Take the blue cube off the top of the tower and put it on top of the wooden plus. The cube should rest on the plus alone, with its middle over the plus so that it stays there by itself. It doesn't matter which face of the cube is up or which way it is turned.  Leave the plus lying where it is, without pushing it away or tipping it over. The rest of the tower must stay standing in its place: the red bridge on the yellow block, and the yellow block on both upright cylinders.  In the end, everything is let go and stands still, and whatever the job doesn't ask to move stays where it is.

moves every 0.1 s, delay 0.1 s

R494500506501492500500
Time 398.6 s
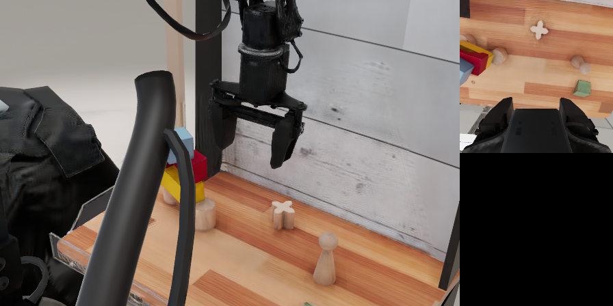C531 R504571375495600497414497550056

R488502512501484500500
R485502515501481499500
R483503518501480499500
R483503518501479499500
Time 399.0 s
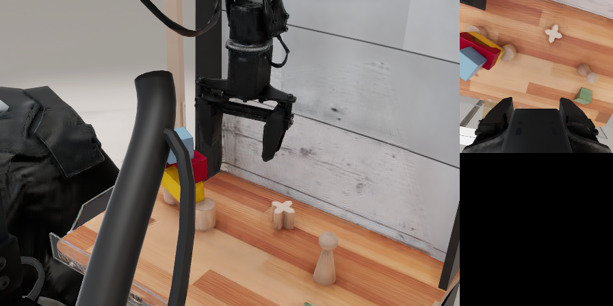C531 R500571378495600497406497534056

R484503518501479499500
R484502518501479499500
R484503518501480499500
R484505517501480499500
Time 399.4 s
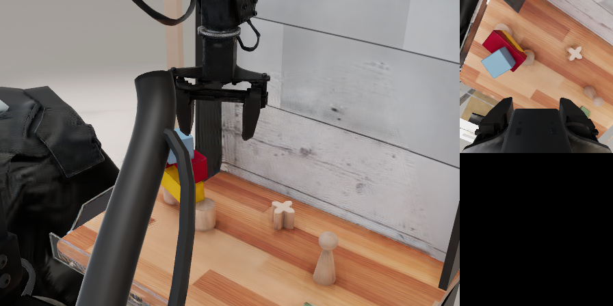C531 R494570385497600499400497507056

R484505517501479499500
R489505511500487499500
R490506510500489499500
R491506510500488499500
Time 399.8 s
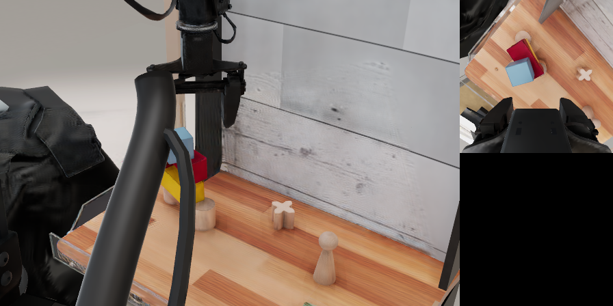C531 R489570389498600500401498485056

R490507511500487499500
R493506507500492499500
R494506506500493499500
R495506506500493500500
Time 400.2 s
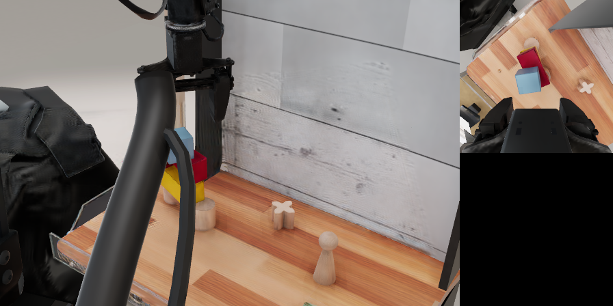C531 R486571392499600501404499472056

R494506507500492500500
R494507507500492499500
R493507507500492499500
R494506506500493499500
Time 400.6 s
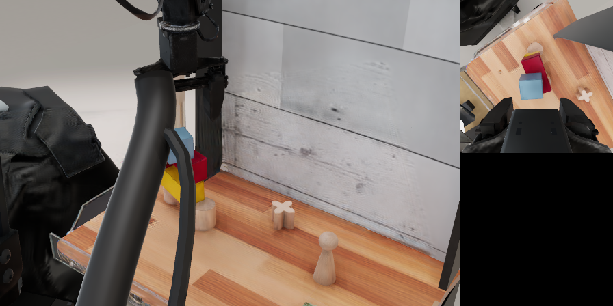C531 R484572394499600501407499463056

R496505504500496500500
R498504502
R499504501
R499504501
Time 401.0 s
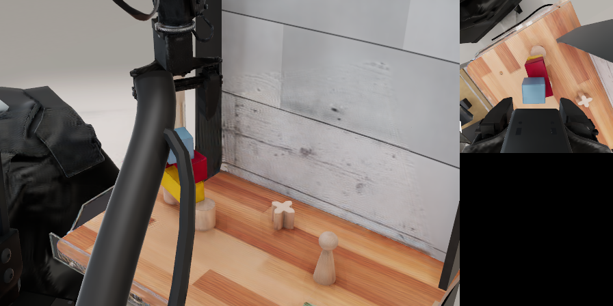C531 R483572394499600501408500460056

R498505501
R499503501
R499502500
hold
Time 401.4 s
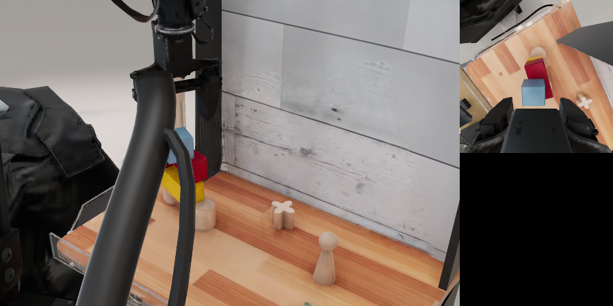C531 R483573395499600501409500459056

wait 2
R497508499499498500500
R495513499499497500500
R494514498499496501500
R496510497
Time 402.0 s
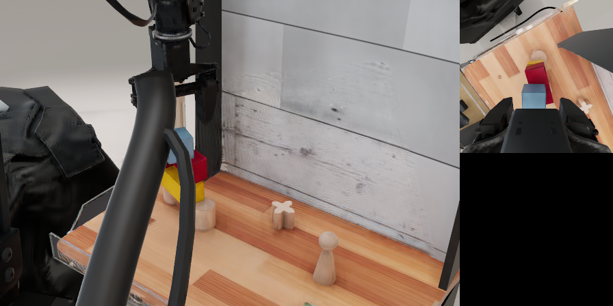C531 R482575396500600502410501456056

R498508498
R499509498
R498510498
R498510498
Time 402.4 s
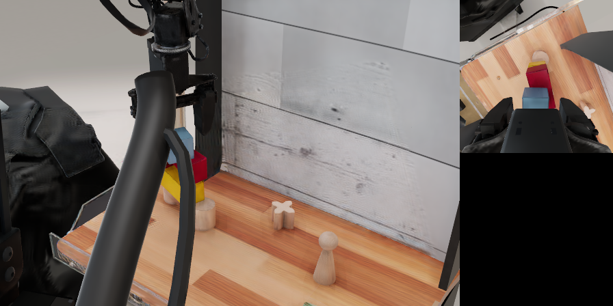C531 R482578396500600502411501455056

R499509498
R499509497
R499507497
R499504498
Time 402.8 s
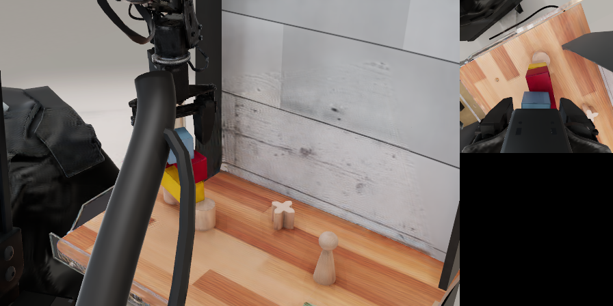C531 R482581396500600502411501455056

R499502498
R499501499
R499501498
R499501498
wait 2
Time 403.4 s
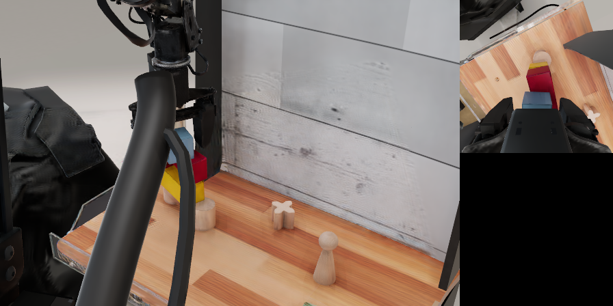C531 R482582395500600501411500455056

hold
R500500500500501500461
R500501500500501500461
R500500500500500500474
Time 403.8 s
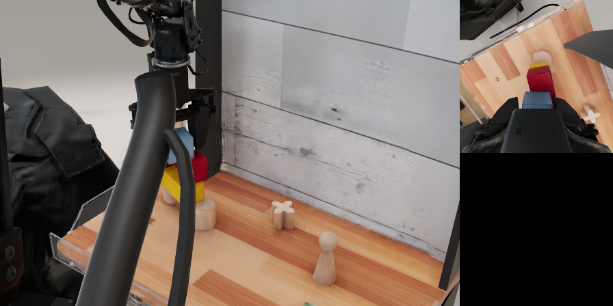C531 R482582395500600501411500455037

R500500500500500500487
R500500500500500500488
R500500500500500500488
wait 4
R500492500
R500485500
R513482498500502500490
R527482496500503500490
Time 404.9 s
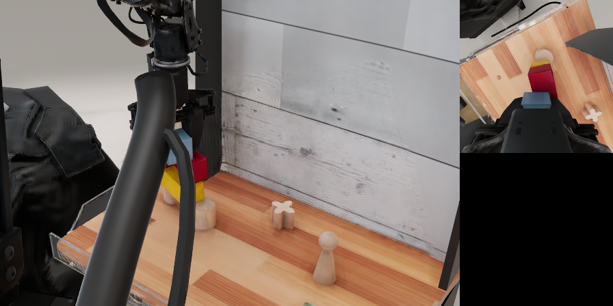C531 R482581394499600498411498454030

R532480497502503499490
R537489495502505499490
R540498494501505499490
R541502493500505499490
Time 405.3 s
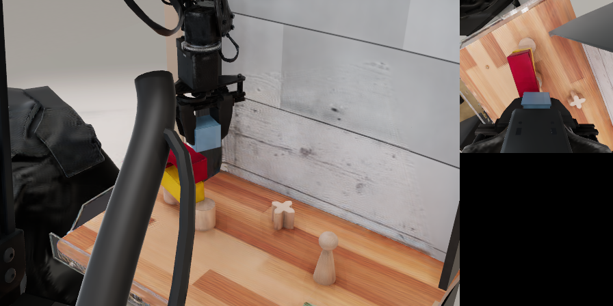C531 R492577394499600500410499456030

R541508493500505499490
R538515493499505500490
R534516494499505500490
R524510496500503499490
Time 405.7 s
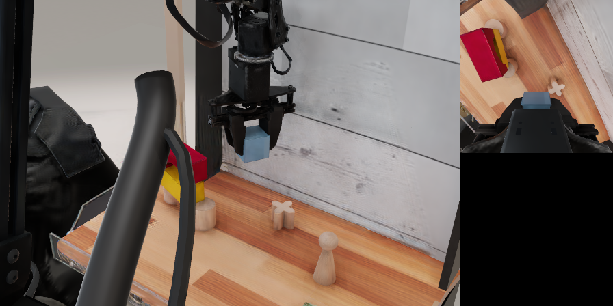C531 R505580392499600499408498461030

R515511497
R511513499501502499490
R509515499
R508514498
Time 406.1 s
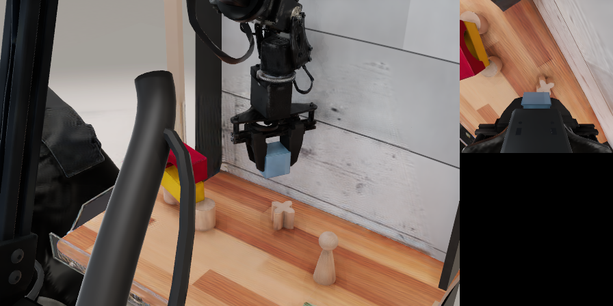C531 R510585392499600500407499464030

R507510498
R506508499500501499490
R506507498
R505507498
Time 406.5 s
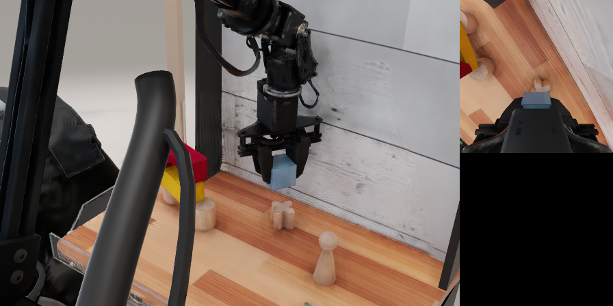C531 R512589392500600501407500464030

R505508498499502500490
R505508497
R505504498
R504501498
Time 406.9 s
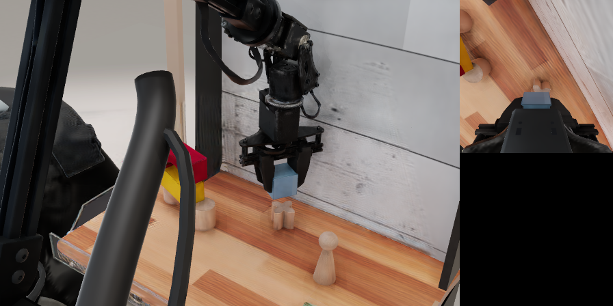C531 R512592392499600500406499465030

R504499499
R504499499
R504499499
R504499499
R503499499
hold
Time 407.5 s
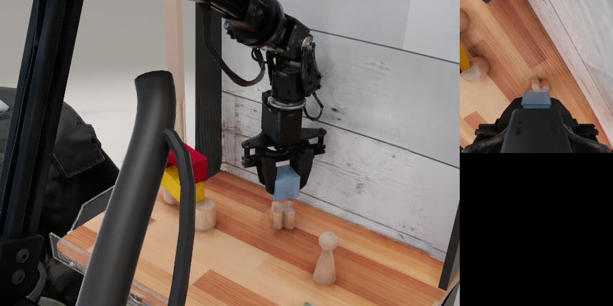C531 R513592392499600500406499466030

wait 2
R501504501
R501508501
R501510501
R500506500
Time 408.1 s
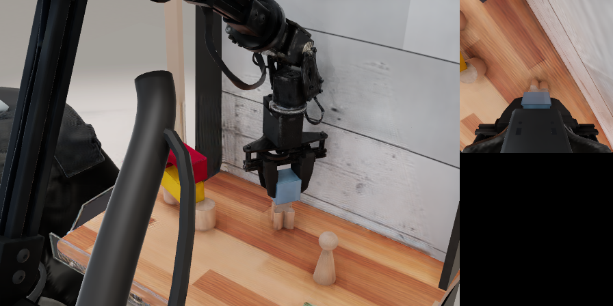C531 R513594392499600500406499466030

R500505500
R500507500500500499490
R500508500
R500507500
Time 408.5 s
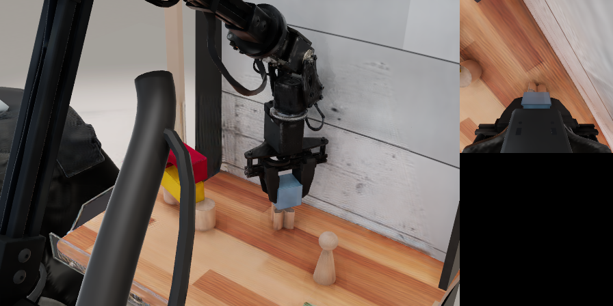C531 R514596392500600501406500466030

R499505499
R499503499
R499502499
R499502499
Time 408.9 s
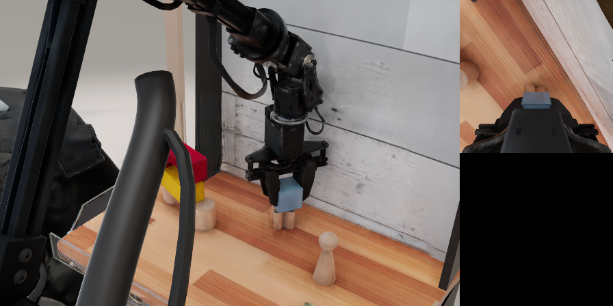C531 R514597393500600501406501466030

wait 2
R499501500500500500514
R499500500500500500513
R499500500500500500510
hold
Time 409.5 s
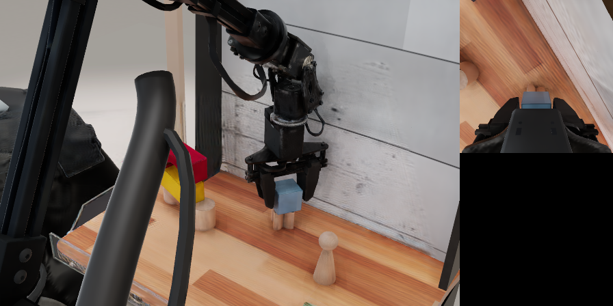C531 R514597392500600501406501466042

hold
hold
R500485500500500500514
R500470500500500500514
R500457500500500500508
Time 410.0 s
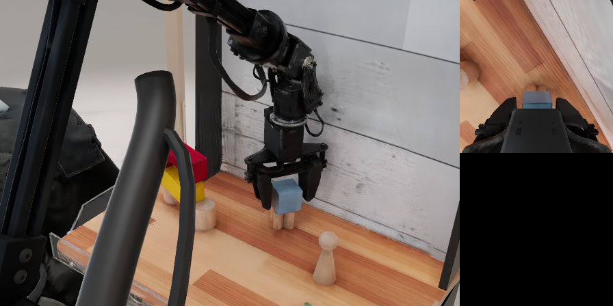C531 R513596392499600499406499466051

R502445502
R503462503
R502483502
R501495501
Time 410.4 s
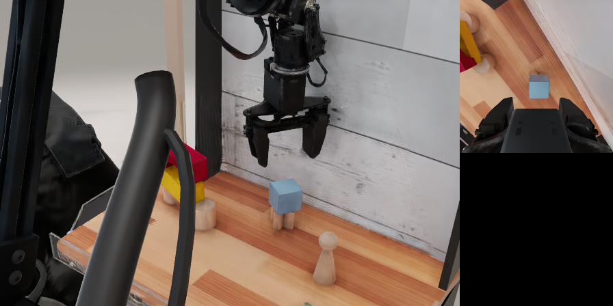C531 R513582392500600501406500466055

R501496500
R501497500
R501497500
hold
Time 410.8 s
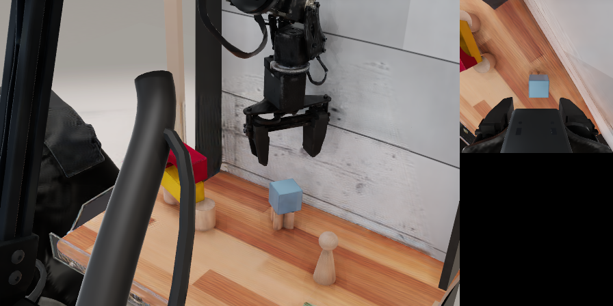C531 R513582392500600500406500466055

hold
hold
hold
hold
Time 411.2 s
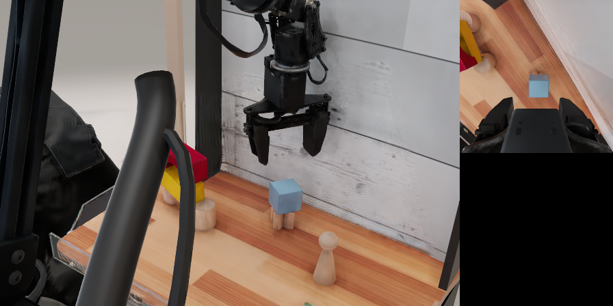C531 R513582392500600500406500466055

hold
hold
hold
hold
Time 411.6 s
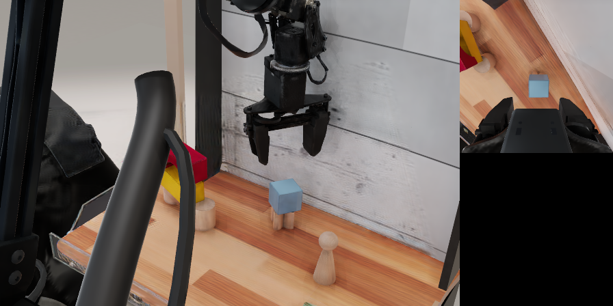C531 R513581392500600500406500466055

hold
hold
hold
hold
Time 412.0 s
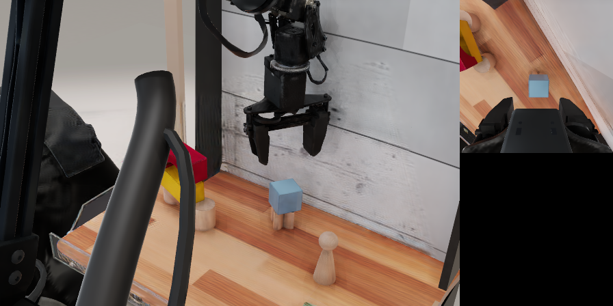C531 R513581392500600500406500466055

done
